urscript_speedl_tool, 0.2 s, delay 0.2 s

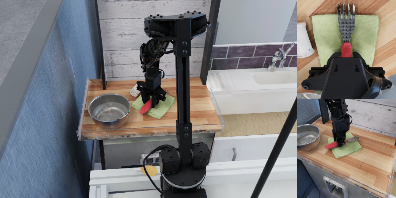R 6 562 637, -1 100 -2, 83 0 -56, 22. Camera 586, 0 66 76, 100 0 0

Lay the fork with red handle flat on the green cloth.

speedl(in_tool([0.000, 0.002, -0.003, 0.00, 0.01, 0.03]), a=5)
rq_move(82)
